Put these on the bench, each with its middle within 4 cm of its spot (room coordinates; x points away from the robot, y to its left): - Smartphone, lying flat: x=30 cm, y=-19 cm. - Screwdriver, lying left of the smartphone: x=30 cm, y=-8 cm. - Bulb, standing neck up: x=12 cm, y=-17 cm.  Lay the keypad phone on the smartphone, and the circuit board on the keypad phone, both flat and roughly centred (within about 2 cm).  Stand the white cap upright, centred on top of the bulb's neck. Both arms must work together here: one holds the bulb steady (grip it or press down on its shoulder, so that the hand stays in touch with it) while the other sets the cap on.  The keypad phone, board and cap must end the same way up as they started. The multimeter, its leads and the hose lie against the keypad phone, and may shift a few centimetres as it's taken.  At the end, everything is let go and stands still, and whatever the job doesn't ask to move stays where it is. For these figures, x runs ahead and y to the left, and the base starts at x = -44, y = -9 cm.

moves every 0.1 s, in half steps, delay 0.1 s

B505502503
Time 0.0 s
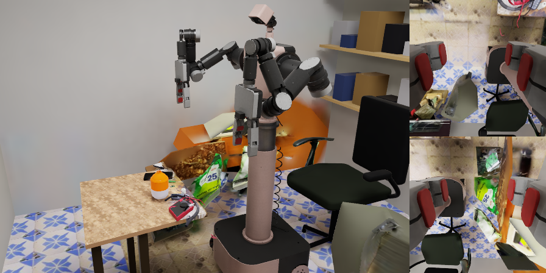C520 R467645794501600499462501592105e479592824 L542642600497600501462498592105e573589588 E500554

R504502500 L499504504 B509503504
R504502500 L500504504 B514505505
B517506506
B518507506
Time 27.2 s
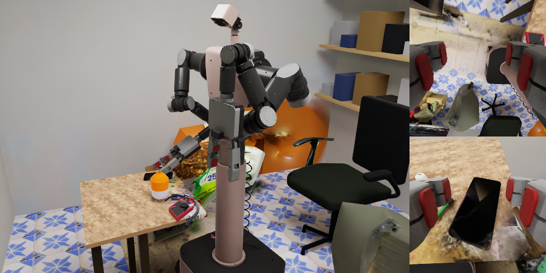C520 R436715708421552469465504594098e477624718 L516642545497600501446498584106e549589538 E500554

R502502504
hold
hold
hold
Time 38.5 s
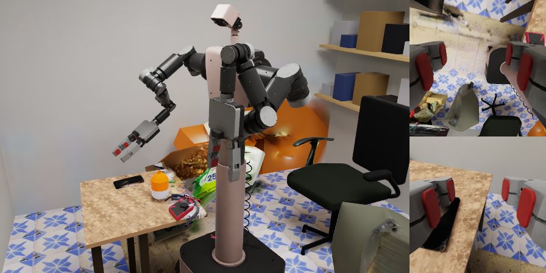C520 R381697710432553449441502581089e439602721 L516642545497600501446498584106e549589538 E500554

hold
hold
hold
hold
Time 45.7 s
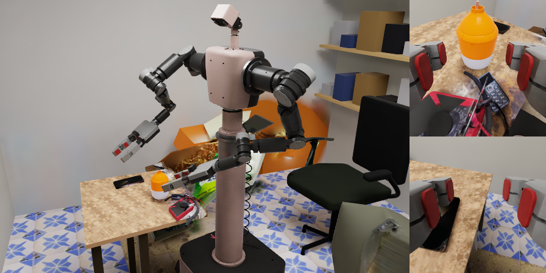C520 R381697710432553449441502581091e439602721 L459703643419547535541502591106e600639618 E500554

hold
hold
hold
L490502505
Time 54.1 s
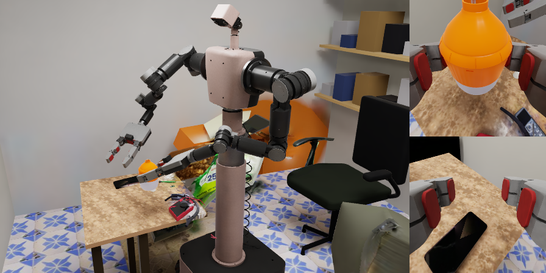C520 R388693678468548418406491532089e440604722 L432685627419547535541503591073e575643597 E500554

R635524431516412508500e502508504
R647538464519412507500e500506504
R650548501524414508500e499502502
R642550536526418507500e501500498
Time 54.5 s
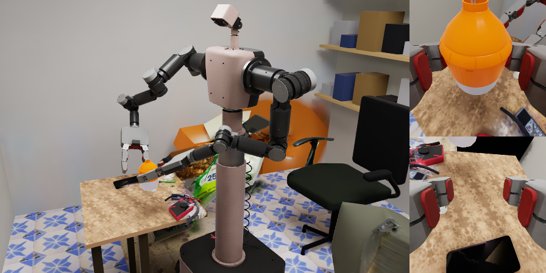C520 R417699666519558421407485467090e440606723 L432685627419547535541503591073e575643597 E500554

R624548562527424505500e500500500
R601544579526432504500e497500501
R577538588524440503500e496500502
R553528582522452502500e496500502
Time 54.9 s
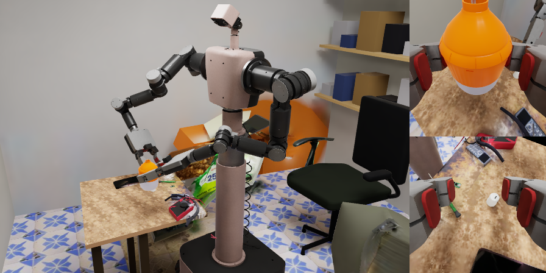C520 R441710680551572454438493422089e440606722 L432685627419547535541503591073e575643597 E500554

R534520566517464503500e498498499
R518512539509480501500e499498497
R506502513503492499500e499500502
R502500504
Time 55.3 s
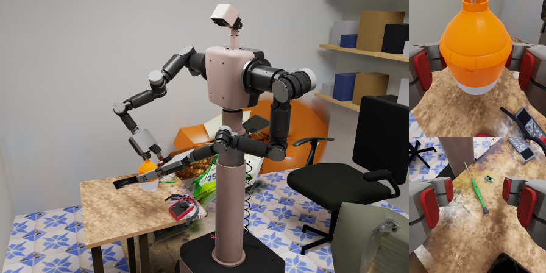C520 R448713691559577474458501409089e440606722 L432685627419547535541503591073e575643597 E500554

hold
hold
hold
hold
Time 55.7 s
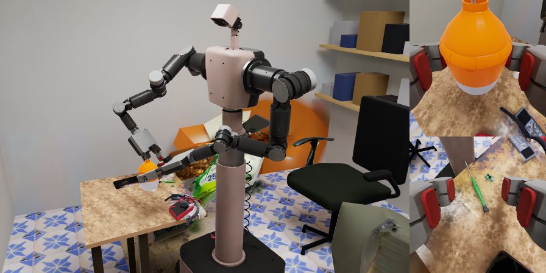C520 R447713692558577474458501409089e440606723 L432685627419547535541503591073e575643597 E500554

hold
hold
hold
hold
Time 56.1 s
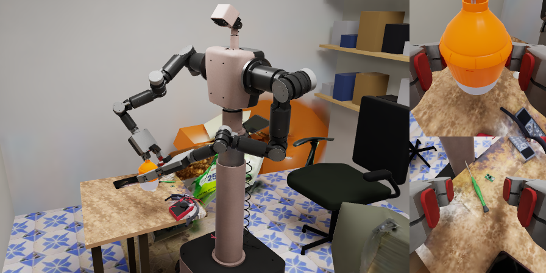C520 R447713692558577474458501409089e440606723 L432685627419547535541503591073e575643597 E500554

hold
hold
hold
hold
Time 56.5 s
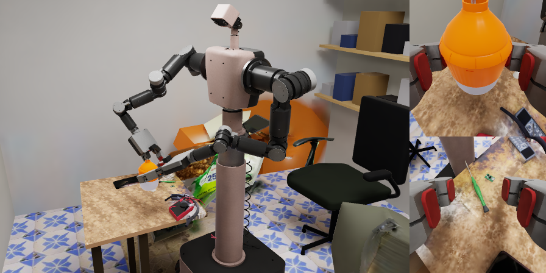C520 R447713692558577474458501409089e439606724 L432685627419547535541503591073e575643597 E500554

R501512498497502493480
R507522497494502487482
R505516508496500491514
R502522504496500491481
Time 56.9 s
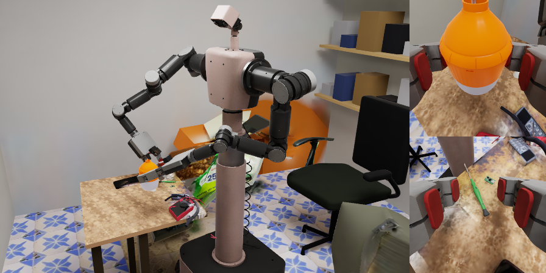C520 R449716691563573472458502409070e432606730 L432685627419548534541503591073e575645597 E500554

R506524499494502491486
R504522500497498489511
R499516502499498490500e496570510
R500524500498498492496e496572514
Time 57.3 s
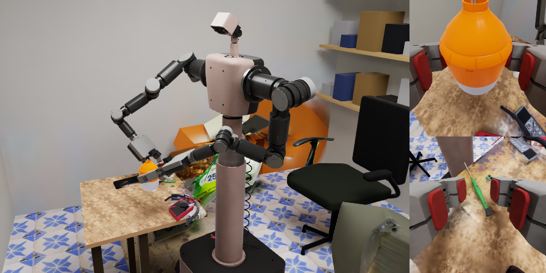C520 R449719691566568469456501410049e429613734 L432685627419548534541503591073e573653598 E500554

R506534499498498492500e497570517
R504526500500498493500e492558514
R502516504500498496470
R499512502500498500475
